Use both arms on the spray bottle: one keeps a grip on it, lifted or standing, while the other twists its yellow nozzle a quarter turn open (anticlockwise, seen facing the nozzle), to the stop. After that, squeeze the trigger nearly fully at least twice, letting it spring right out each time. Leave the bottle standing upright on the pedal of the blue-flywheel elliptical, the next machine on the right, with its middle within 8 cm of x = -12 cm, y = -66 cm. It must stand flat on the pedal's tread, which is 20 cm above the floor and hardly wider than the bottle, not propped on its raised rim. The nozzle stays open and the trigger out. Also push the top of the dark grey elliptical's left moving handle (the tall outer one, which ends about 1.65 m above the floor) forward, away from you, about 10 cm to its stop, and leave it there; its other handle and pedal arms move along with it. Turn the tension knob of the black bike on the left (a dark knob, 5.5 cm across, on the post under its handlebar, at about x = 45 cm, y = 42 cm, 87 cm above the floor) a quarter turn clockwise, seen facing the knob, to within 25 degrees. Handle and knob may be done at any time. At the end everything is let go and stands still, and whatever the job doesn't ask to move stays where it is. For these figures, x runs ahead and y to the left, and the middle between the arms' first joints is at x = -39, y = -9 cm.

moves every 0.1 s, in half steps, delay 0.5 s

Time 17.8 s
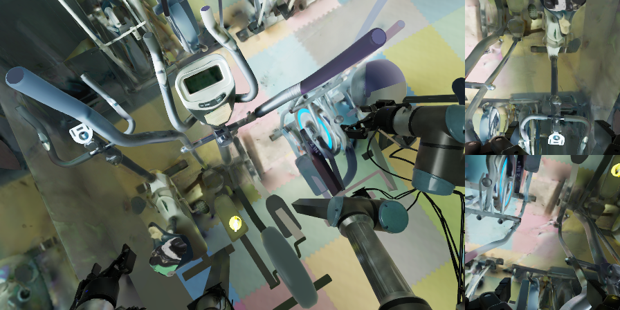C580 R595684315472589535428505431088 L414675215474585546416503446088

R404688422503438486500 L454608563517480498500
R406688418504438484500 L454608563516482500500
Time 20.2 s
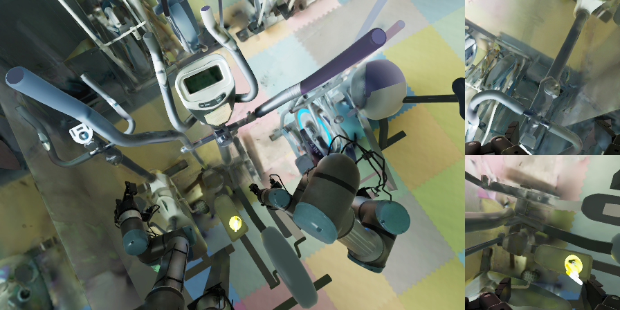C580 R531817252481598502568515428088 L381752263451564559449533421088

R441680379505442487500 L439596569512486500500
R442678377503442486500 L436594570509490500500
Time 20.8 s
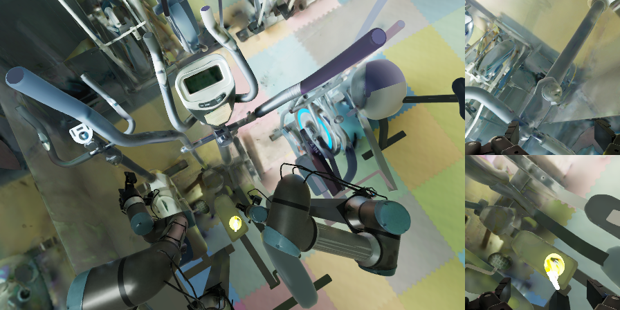C580 R519850231489599499590509457088 L372771276444559559459542419088

R469690428502466492500 L431580571
R479684447501478494500 L434572566
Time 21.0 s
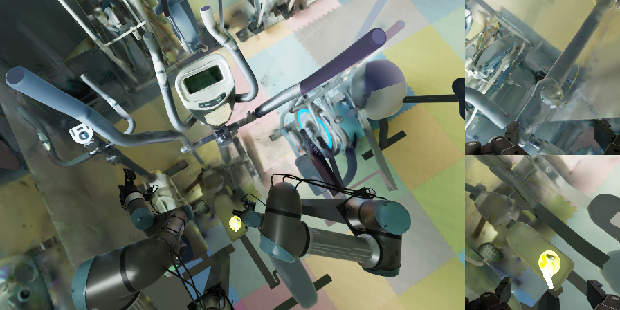C580 R516860224492600499594507468088 L368776280443557559461544419088

R488656468502488496500 L445560554
R495630481501494498500 L453548545
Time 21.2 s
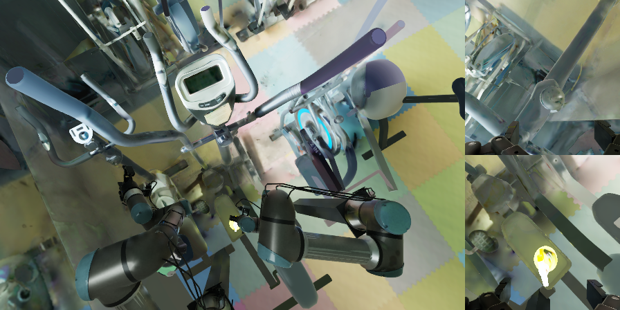C580 R512871217495600499598504479088 L364782284442557559462544419088

R499588490 L467532530
R500554496 L479522518
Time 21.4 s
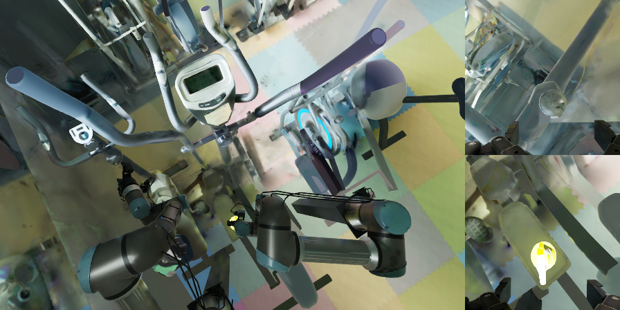C580 R509883211498600500599502489088 L360787289442557559462545419088

R499530497 L488512509
R501514498 L494508503
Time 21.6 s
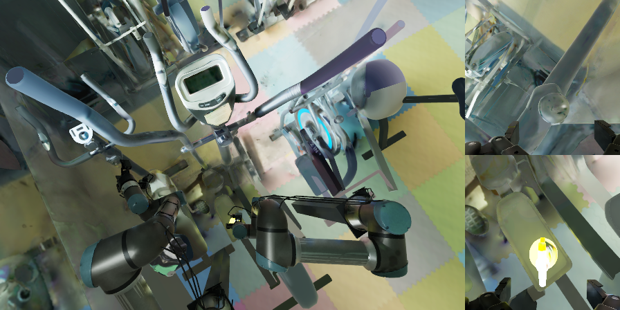C580 R508894208499600500600501495088 L356791293442557559462545419088

R500508500 L497504501
hold
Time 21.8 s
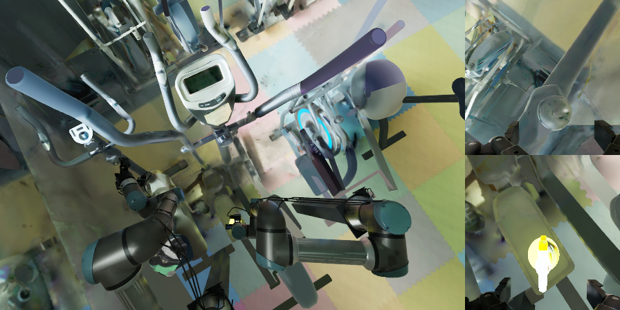C580 R507902206500600500600500496088 L353794296442557559462545419088

hold
hold
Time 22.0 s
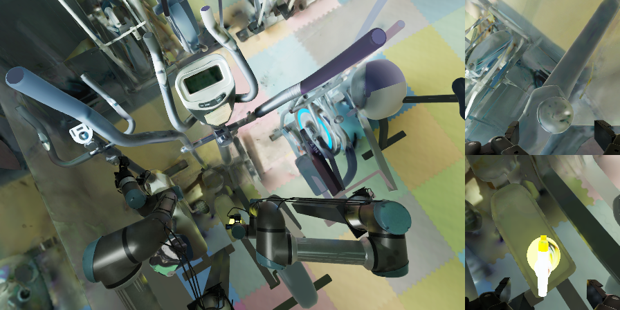C580 R507906206500600500600500497088 L352795298442557559462545419088

hold
hold
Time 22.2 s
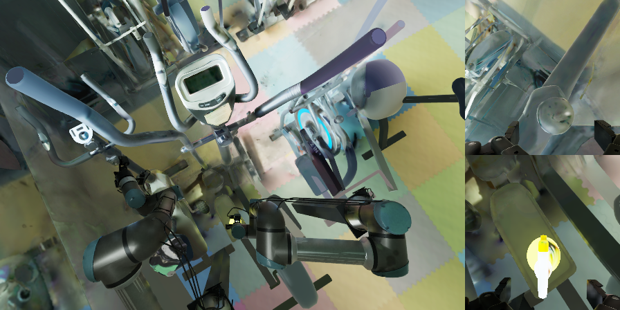C580 R507907206500600500600500497088 L351796298442557559462545419088

hold
R498508499 L481518517500500500485
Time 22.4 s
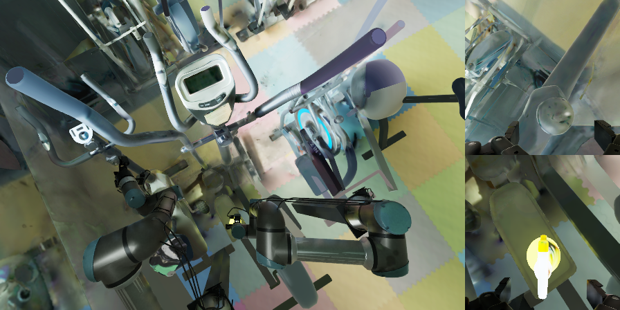C580 R507908206500600500600500497088 L351796298442557559462544419088

R496518498 L464534533500500500485
R495538497500500500460 L458540543500500500485
R493556496500498500460 L460540548
R493564496500498500460 L472526542500500500491
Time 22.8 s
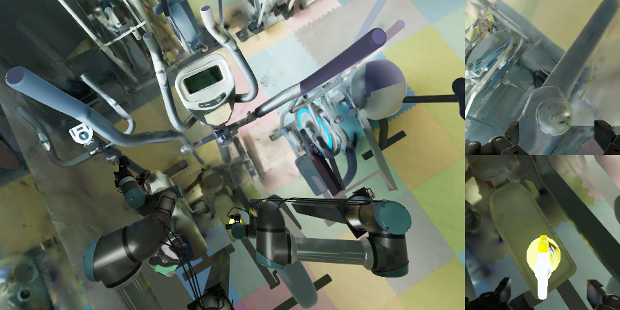C580 R507908206500600500600500497088 L351796298442557558462544419088

R491566495 L483514534
R493556496500498500476 L494504524
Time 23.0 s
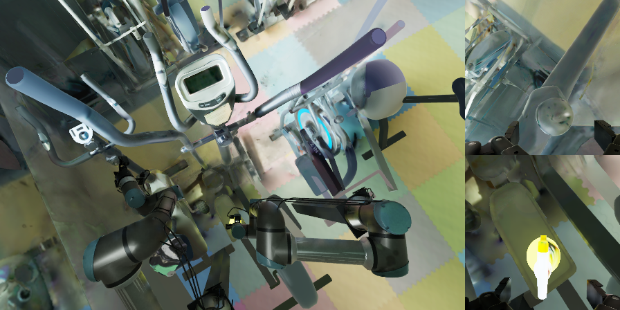C580 R507908206500600500600500497088 L350797298442557558462544419088

R495548497500498500491 L499498518
R496532498500500500487 L502498513494506506500
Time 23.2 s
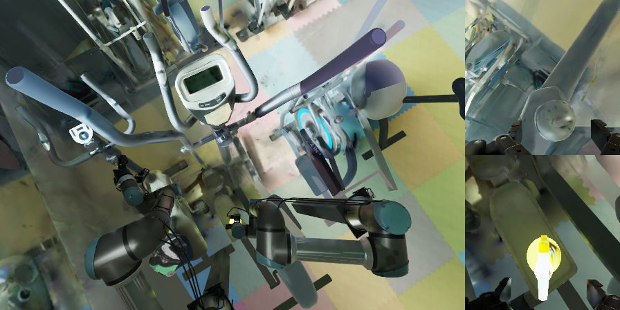C580 R507910206500600500600500497087 L348799301442557558462544419077

R498522499500500500486 L506498510488512514500
R498512499500500500460 L508502507472528530500
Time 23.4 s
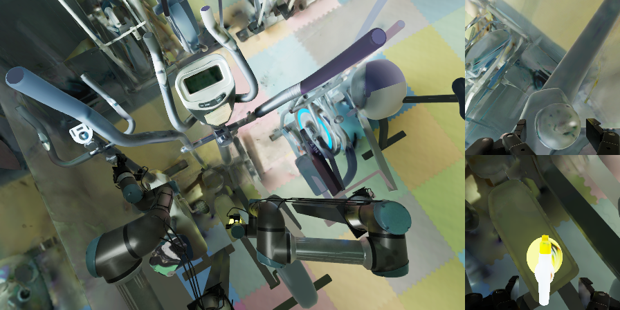C580 R506913206500600500600500497064 L346801304442557558462544419073

R501506498500500500460 L509504505458540543500
R501502498500500500465 L510506503446554557500
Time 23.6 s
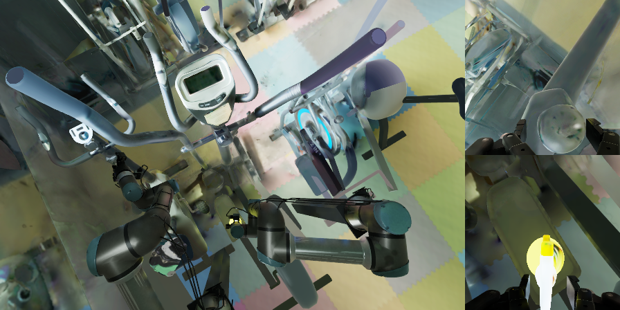C580 R506917205500600500600500498047 L345802305442557558462544419073

R501500498500500500467 L510506503436564567500
R500482500500500500481 L511508501428572572500
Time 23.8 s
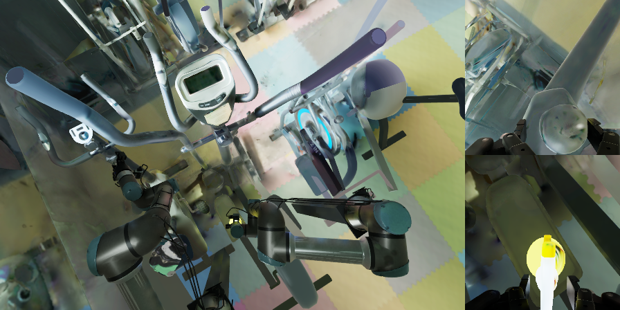C580 R506919205500600500600500498047 L345802306442557558461544419073

R500466500500500500484 L512510500423576577500
R500436500500500500484 L510512499423578578500
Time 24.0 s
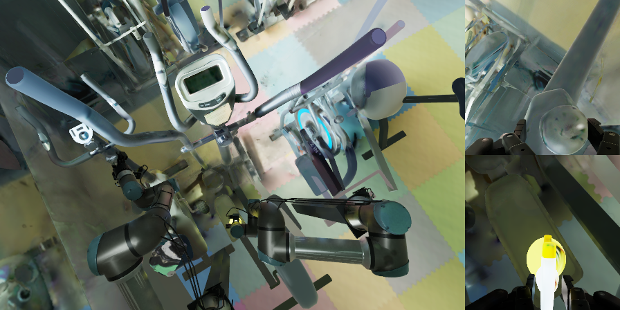C580 R505920205500600500600500498034 L345802306442557558455537419073

R494410499499500502484 L509514496423578578500
R494392499 L507514495423576577500
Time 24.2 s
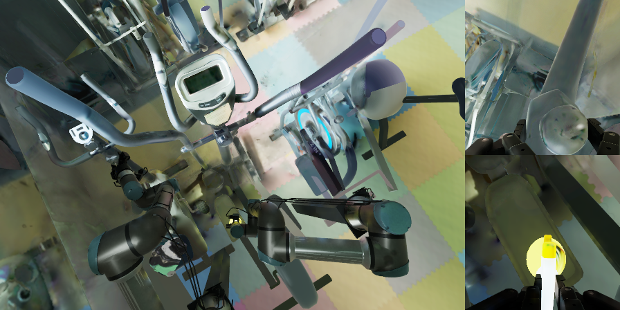C580 R505920205500600500600500498017 L346802306442557558444523421073

R496382500 L506514494425574573500
R496384500 L504512493434566566500
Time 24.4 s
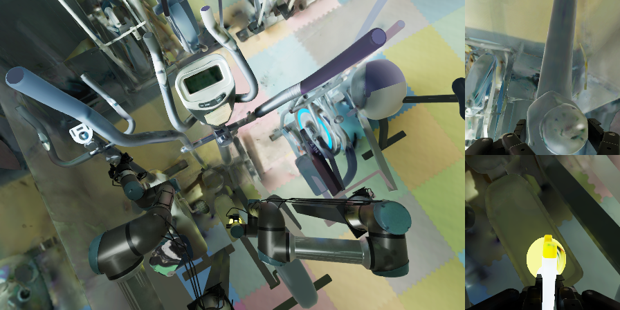C580 R506920205500600500600500498016 L346803306442557558431502428073

R496388500 L504512493439560560500
R496406500 L504510493452546546500
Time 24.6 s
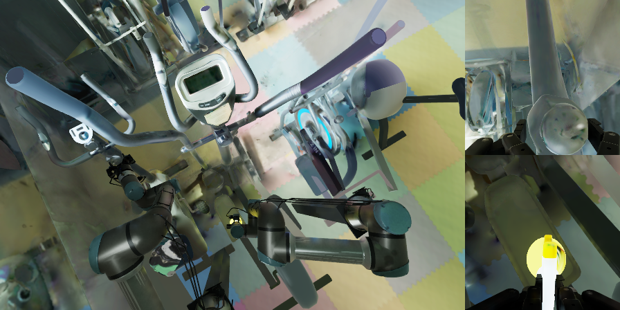C580 R506917205501600500600499498016 L346803305442557558422479441073

R495422502 L503510495462536536500
R496446503 L497502496476524523500
